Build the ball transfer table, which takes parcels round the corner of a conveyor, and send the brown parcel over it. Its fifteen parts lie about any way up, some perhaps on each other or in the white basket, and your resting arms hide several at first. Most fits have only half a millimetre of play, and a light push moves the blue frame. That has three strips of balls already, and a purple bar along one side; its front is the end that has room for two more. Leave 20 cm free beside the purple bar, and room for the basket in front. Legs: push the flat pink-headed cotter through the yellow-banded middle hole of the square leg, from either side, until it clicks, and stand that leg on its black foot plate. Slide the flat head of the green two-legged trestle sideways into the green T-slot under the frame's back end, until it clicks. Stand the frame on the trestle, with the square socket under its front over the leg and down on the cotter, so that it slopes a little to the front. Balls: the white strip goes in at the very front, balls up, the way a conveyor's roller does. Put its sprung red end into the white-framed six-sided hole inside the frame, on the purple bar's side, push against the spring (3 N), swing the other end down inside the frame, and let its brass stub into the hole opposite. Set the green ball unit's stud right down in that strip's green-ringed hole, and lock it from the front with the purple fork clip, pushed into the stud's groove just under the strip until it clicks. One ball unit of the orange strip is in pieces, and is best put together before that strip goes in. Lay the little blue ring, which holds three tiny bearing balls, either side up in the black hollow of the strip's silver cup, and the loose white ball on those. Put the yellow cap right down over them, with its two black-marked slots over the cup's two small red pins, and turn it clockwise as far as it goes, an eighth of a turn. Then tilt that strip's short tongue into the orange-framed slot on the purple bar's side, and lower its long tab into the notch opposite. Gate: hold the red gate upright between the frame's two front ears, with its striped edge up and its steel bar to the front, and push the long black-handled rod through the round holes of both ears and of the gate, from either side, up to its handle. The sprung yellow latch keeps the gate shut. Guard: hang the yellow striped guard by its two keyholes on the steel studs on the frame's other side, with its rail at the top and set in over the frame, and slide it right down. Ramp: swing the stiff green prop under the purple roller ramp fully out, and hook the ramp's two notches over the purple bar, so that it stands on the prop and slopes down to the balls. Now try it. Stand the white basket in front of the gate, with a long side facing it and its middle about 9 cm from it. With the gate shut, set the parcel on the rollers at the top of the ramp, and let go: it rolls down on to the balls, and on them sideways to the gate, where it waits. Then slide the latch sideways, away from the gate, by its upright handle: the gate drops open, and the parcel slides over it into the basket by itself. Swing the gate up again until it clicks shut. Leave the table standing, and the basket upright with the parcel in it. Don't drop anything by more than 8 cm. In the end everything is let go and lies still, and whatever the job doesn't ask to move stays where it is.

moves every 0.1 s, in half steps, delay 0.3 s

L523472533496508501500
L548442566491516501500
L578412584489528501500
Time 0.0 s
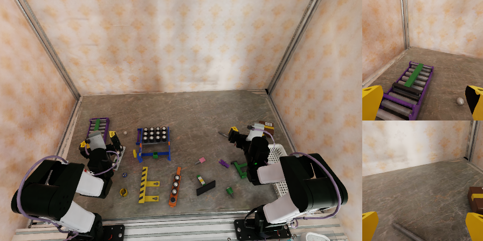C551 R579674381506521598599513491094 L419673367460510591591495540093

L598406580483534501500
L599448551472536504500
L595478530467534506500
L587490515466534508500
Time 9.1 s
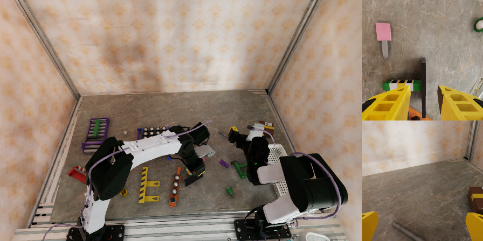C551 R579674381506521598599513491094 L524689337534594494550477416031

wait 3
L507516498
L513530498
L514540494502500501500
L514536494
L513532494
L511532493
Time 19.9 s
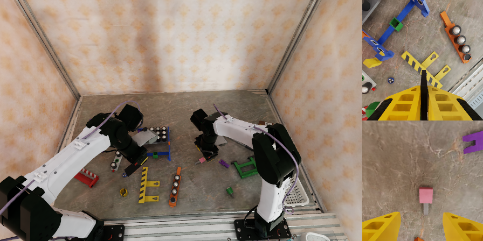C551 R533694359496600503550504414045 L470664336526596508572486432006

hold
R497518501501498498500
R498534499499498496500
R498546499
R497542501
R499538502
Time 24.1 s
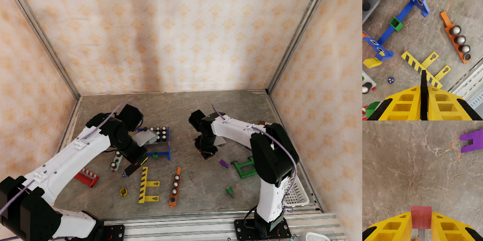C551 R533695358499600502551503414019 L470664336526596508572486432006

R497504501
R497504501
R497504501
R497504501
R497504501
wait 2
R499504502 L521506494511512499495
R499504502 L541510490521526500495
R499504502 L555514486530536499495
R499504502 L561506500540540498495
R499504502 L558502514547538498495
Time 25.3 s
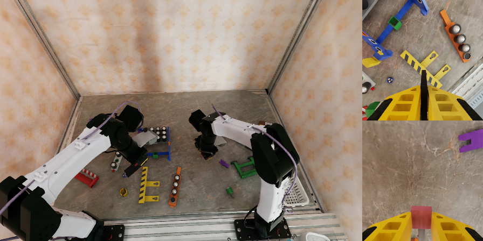C551 R533694358499600502551502414019 L470666334526596507570486430006

R499504502 L561502519551538497495
R502504501 L560502521551538497495
R502504501 L562500522552538496495
R497500495501486504490 L566496523552538494495
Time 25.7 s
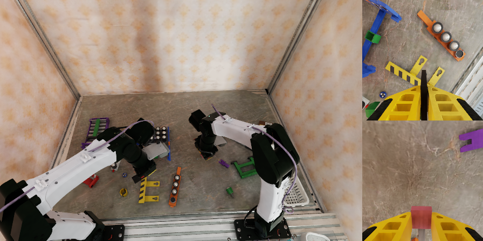C551 R533694358499600502551503414019 L480670328529595512551495414006

R495494490501472511490 L568494524554538494495
R492490485501460515490 L571492522555538492495
R494484479503452518490 L572490525555538492495
R492474481506450521490 L572488525556538490495
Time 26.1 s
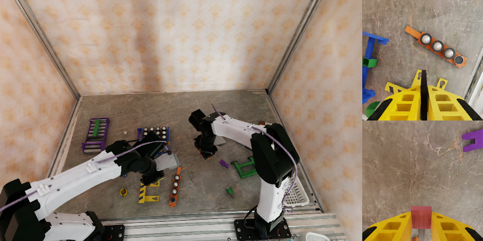C551 R532695359497600503553504415019 L488674325532593519534508406006

R492468485510448522490 L576486526556538490495
R492470485510448522490 L577488522554538490495
R492472485510448522490 L579488523554538490495
R491474482508446521490 L579494521552538489495
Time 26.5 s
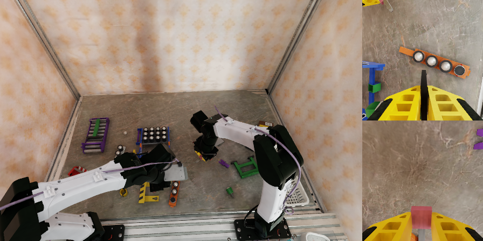C551 R530694356490599501569508428019 L496678323537589527512524404006

R491474482509446524490 L582496520551538491495
R492474481507446523490 L582494518552538489495
R492474479507446523490 L584490519552538489495
R490472480507446523490 L585488517552538487495
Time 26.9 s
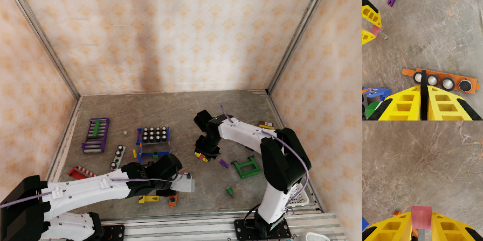C551 R529691354479598499585517450019 L506681321546582533489542410006

R491472476507446523490 L585486517552538487495
R493472475507446523490 L586486513553538485495
R495470471507446523490 L587484511553538485495
R496470467505446523490 L587484509551538485495
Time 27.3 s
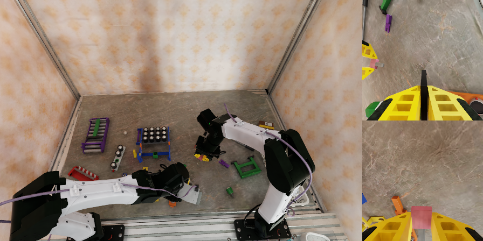C551 R527689352470595495592527472019 L515685319554576535470556423006

R496472465503446522490 L587482509551538485495
R496470465503448522490 L585480508552538483495
R495470469503450522490 L582476507548536482495
R495470475503460518490 L569472507540528481495
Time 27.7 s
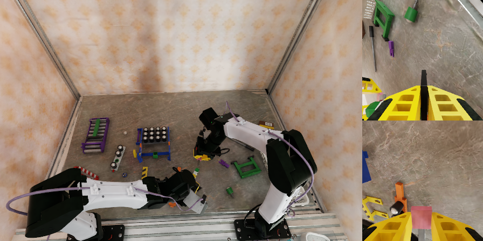C551 R526687351464593491593536494019 L523688318561571534457567439006

R493468477502460520490 L553466511529518482495
R490466478504456520490 L541464509521510481495
R490466478503452522490 L533464508514506483495
R491468476501450523490 L531470508511502485495
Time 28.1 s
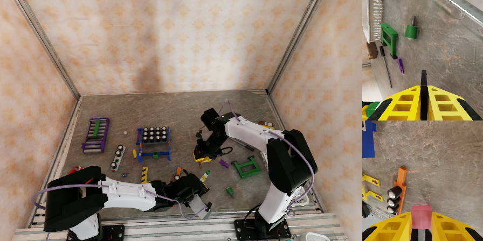C551 R525685347459590483589543516019 L531690317568565535448576460006

R493472475499450523490 L527472507509502486495
R494478473498452520490 L527472507509502484495
R496484473496462518490 L525472508509500486495
R494482473495464515490 L523474507506500487495
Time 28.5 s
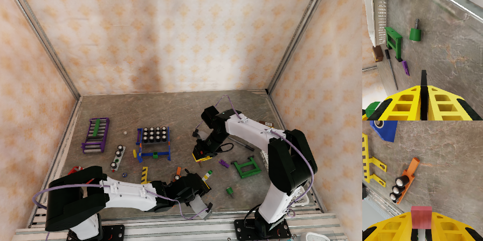C551 R523681345456587479580549535019 L532689318569563535448577463006

R493482475495464515490 L517480507505498491495
R493482477495464515490 L510484507504498493495
R495486477494474513490 L509488505
R497488478493484508490 L505490504
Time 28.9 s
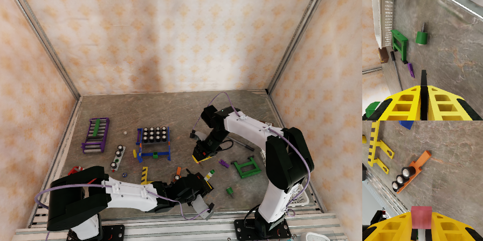C551 R522680343455584471567554551019 L534688318573559535451580466006

R497490482492490506490 L503494503
R497490484492494506490 L501496504
R496490486490496505490 L501496504
R498492487490498505490
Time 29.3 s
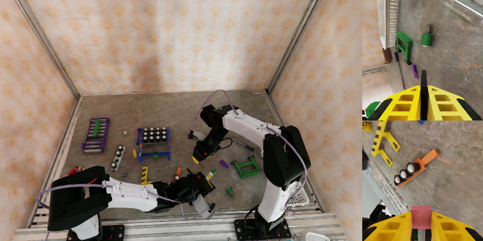C551 R522679342455583468560555558019 L535687318574557536453582467006

R497494489492498504490
R499496491
R499498496
hold
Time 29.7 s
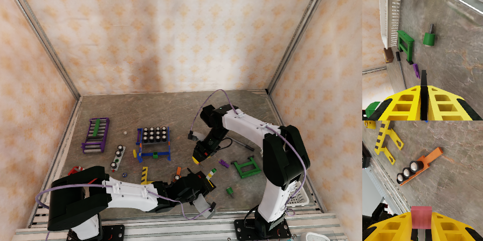C551 R522678341454582465558558558019 L536686318574556536454582467006

hold
hold
hold
hold
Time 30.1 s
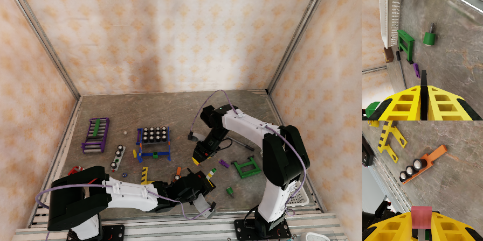C551 R522678340454581463557559557019 L536686318574556537454582467006

hold
R508494501504502499490
R515488499506502500490
R521492494506502500490
R522496490505502497490
R523500486
R521500486
R518498489
R515496492507502498490
R514496494507502498490
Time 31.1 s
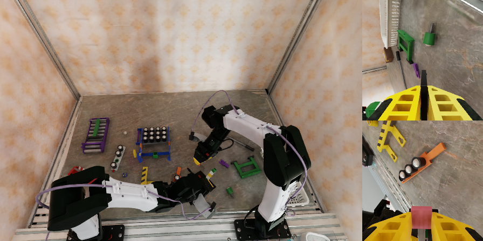C551 R523678340454581463558559556019 L535686318574557537454582467006

R514496494507502498490
R514496496507502498490
R511496499507502498490
R505498504
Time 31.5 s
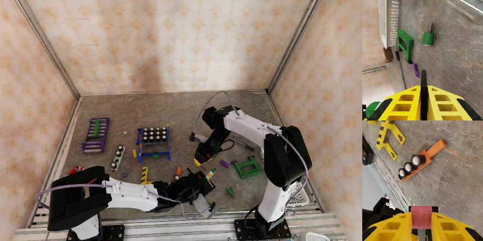C551 R524678339454581462558559556019 L535686318574557537453582467006

R503504505
R501506504
R501504504
hold
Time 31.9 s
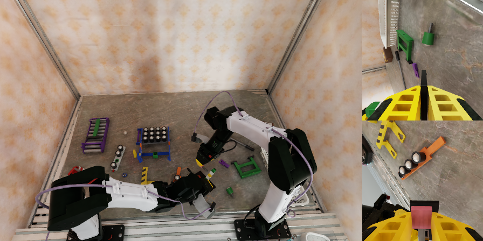C551 R525677338454582465558557557019 L535686318574557537453582467006

hold
hold
hold
R499500497497500501490
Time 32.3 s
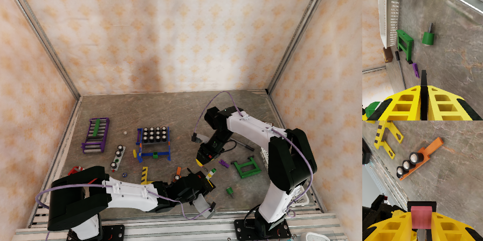C551 R525678339455582465559557558019 L535686318574557537453582467006

R500500494
R500500494
R500500494
R499500496
R499498496
R499498496
R499498497
R499498497
R498496499
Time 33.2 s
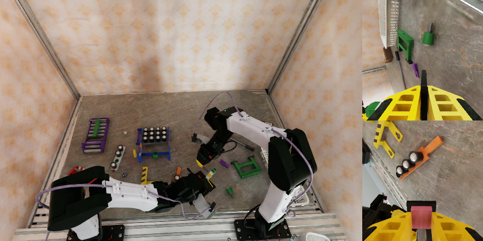C551 R526678338455582465559557557019 L535686318574557537453582467006

R496496499
R496496499
R498496499
R498496499
hold
R501498498
R503500497
R503502497
R503502497
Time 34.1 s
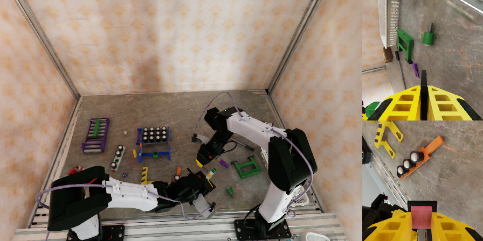C551 R525678338454582465559558557019 L535686318574557537453582467006

R503504497
R503504499
R503504499
hold
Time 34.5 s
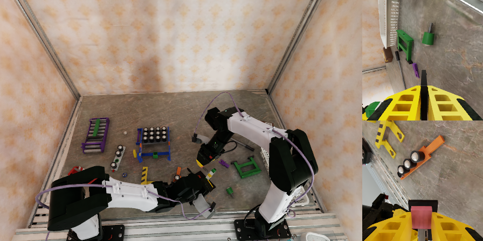C551 R526678338454582465558558557019 L535686318574557537453582467006

R503502497
R504502495
R503500497
hold
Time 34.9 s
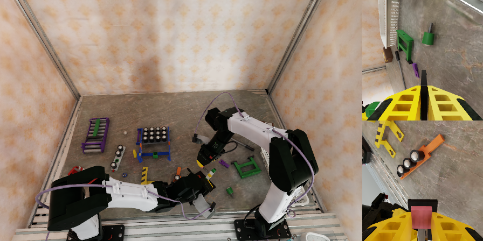C551 R526678338454581465559558557019 L535686318574557537453582467006

hold
hold
R503500499
R505500497
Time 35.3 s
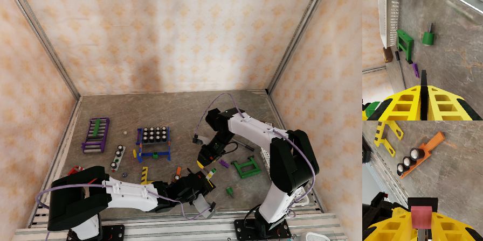C551 R526678337454581464559558556019 L535686318574557537453582467006

R503500497
hold
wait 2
R503502499
R503502497
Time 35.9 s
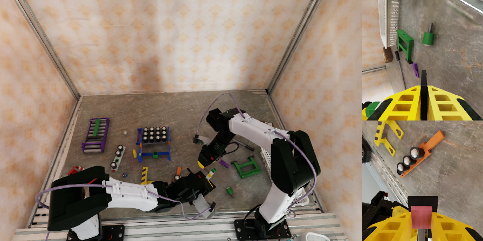C551 R527678337454581465559558556019 L535686318574557537453582467006

R503502497
hold
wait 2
R505500497
R508500494
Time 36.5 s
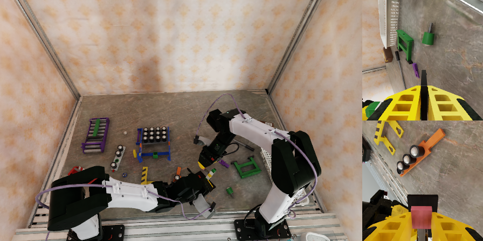C551 R527678336454581464559558557019 L535686318574557537453582467006

R509502490
R510502488
R510502488
R512502489
R513502485
R513502485
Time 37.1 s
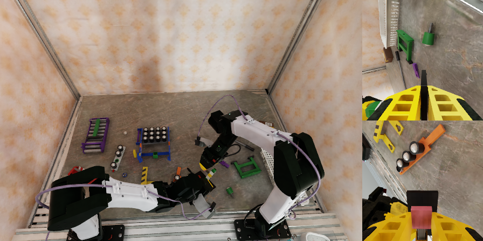C551 R529678335453581465558558557019 L535686318574557537453582467006

R513502485
R513502485
R510502488
R506502494
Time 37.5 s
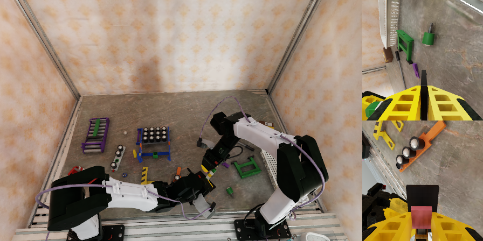C551 R530678333453581465558558557019 L535686318574557537453582467006

R505502497
R503502497
R503502497
R503502497
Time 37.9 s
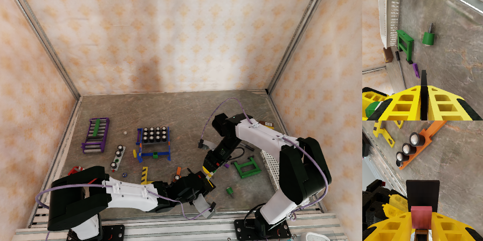C551 R531678332453581465558558557019 L535686318574557537453582467006

R503502497
R503502497
R503502497
R503502497
R503500497
R503500497
R503500497
R495506515507486492490 L500500500498500499516
R485512535514472488490 L497500501498500499516
R476514555524462485490 L489486496499500497513
R467518565528456484490 L480474491
R469518564529454482490 L464460482
R472518562529454482490 L449462475
R473520565529454482490 L429482478487488506500
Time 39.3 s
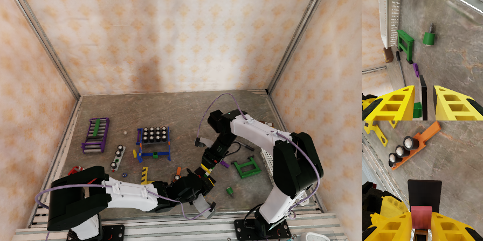C551 R530680337461586467554550568019 L536685318574556537454583467020

R474522563529454480490 L420500481480476510500
R473522565529454480490 L420518489471464512500
R471522564529454480490 L423528498465456512500
R472522567529454480490 L422534507463452509500
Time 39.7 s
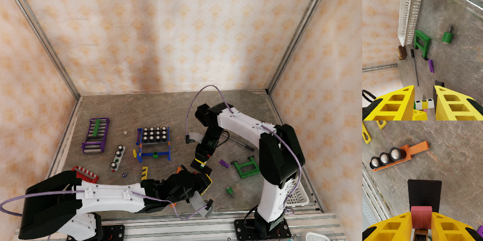C551 R525682347476594474538533586019 L530671316578550539462586466021

R472524567532454479490 L422532509464448507500
R472526569532454479490 L423520511465448506500
R469528570532454479490 L425516512465446504500
R475548559526464483490 L427510512466446502500
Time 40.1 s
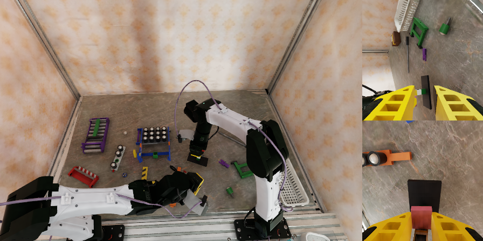C551 R521684355487598483522519595019 L523670317571555544469581449021

R481570546521474486490 L430500515466444500500
R485560535515484492490 L430494515467444498500
R483546526512490495490 L430494515467444498500
R483532520509494497490 L426498514467444498500
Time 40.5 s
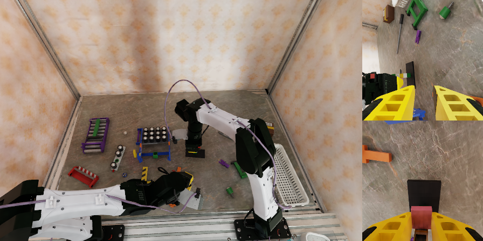C551 R518689363498600494503506600019 L514669318559562551486570430021

R484524516507496498490 L424500516466444500500
R485524514507496498490 L438504512476458503500
R486524512505496497490 L442504511478460503500
R486522510 L445504508480462504500
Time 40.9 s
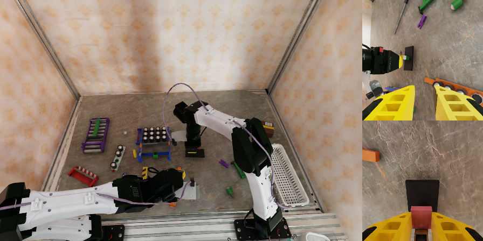C551 R518692364500600496500504600019 L508666319552567553505560420021

R491514508 L446500510480462502500
R494502506 L456500507487470502500
R496496507 L458502506488474505500
R499494504 L458502506490476505500
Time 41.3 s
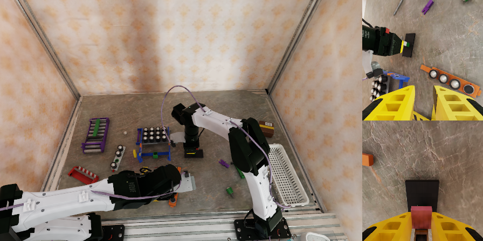C551 R516695365501600497498503600019 L502665320544572554520551416021

R499494504 L460498508488476505500
R497494503 L460498508489476503500
R497494501 L458498506489476503500
R497494501 L463502503491480503500
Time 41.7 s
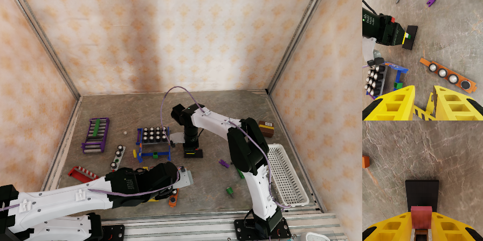C551 R516696365501600498498502600019 L499664321539575554530545416021

R499496502 L470504501492486506500
R499496502 L475504500494490506500
L479504500496492507500
L481506500496494505500
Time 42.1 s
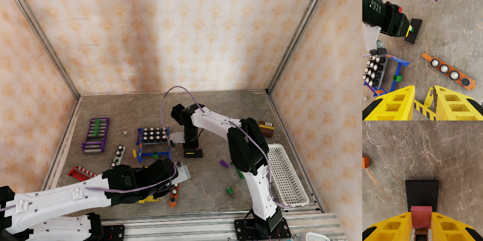C551 R516695366501600498498502600019 L496663322536576554537541417021

L482506498498494506500
L485506500498496506500
L489502501
L493500502
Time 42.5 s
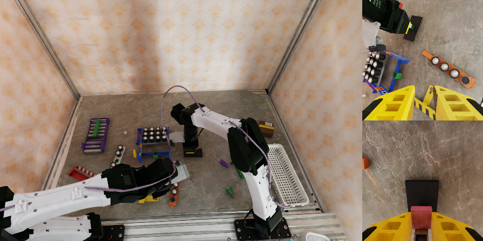C551 R516695366501600499498501600019 L495663322534577553538540417021

L497498503
hold
hold
hold
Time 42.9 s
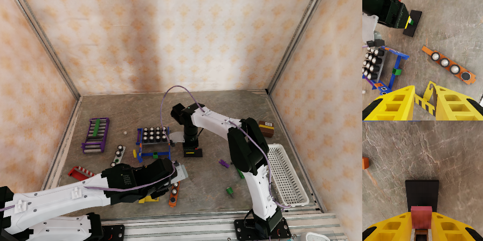C551 R516695366501600499498501600019 L493664321531579553538540417021

R503506499
R501512498
R501514498
R501514498
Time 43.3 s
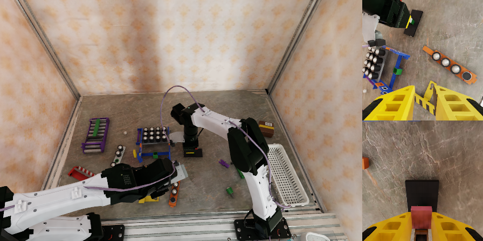C551 R516695366501600499498501600019 L493664322531579553539541417021

R503514499
R501514498
R501514498
R503514499
R503514497
R503512497
R503506499
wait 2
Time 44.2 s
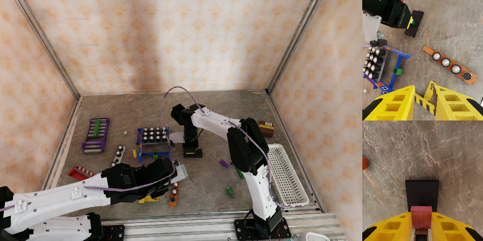C551 R516696366501600499498501600019 L493664322531579553539541417021

hold
R500500500500500500514
R500500500500500500511 L500498500
R500488500500500500509
R500474500
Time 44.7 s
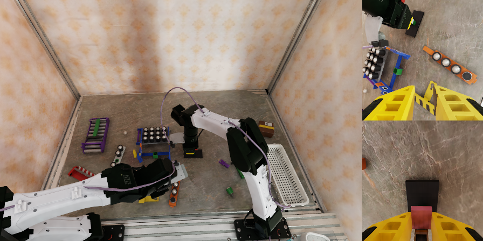C551 R516697366501600499498501600019 L493664322531579553539541417021

R500452500 L505482523491506510540
R502430501 L509464545481512519540
R515408500502508501507 L512466562469520526540
R532398498500516500507 L504496554456530532533
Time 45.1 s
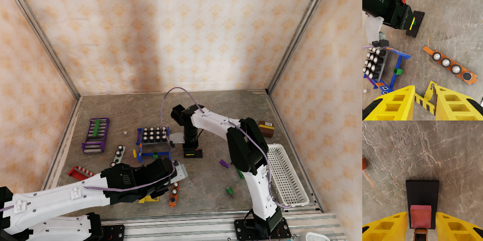C551 R516696366501600498498502600030 L493663323531578554539541418040

R559406492499528497500 L490532543446536531523
R578404493502542501500 L486546538442540525507
R566416496504536501500 L489546509450534518500
R566436490504538501500 L489548507453534508500
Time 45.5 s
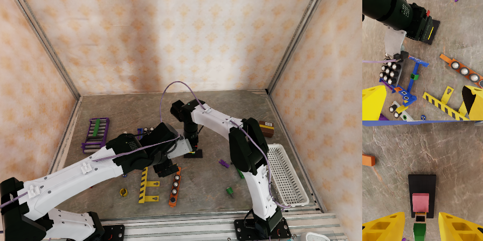C551 R517689366502600497501503600036 L495652340526585546535536414092

R565458481499538497500 L488548511451534501500
R562470478497536497500 L490546520454530498500
R562466484501538498500 L485552529456526492500
R564462483503538499500 L484556522456528488500
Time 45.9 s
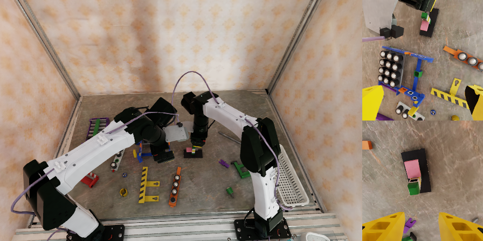C551 R526682368501600498517501598036 L492654348525592530526524406092

R562462482504538499500 L486556525455528482500
R562464484506540500500 L480558531459524478500
R558470483506540500500 L479560525460522473500
R557474485508540501500 L478560522461522471500
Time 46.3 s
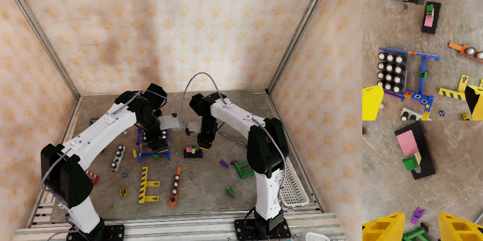C551 R535682365503600495534504594036 L487658360529594517520511403092

R538474493510530503500 L493546502468520475500
R537476495511530504500 L493546502471518472500
R537480495512532502500 L489548501472516470500
R548484488510536501500 L481556515471514466500
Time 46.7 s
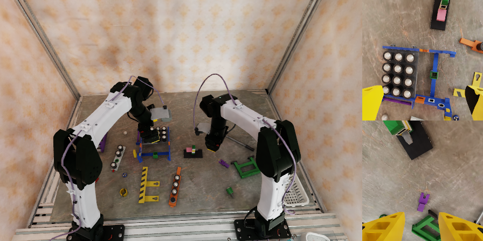C551 R545682361504600492551504586036 L479666373540592506516499401092

R535480496510528501500 L486552506473510473500
R535482494512528502500 L485554501476510469500
R537486491512532502500 L485552500479510466500
R545492483510536501500 L480560510481508460500
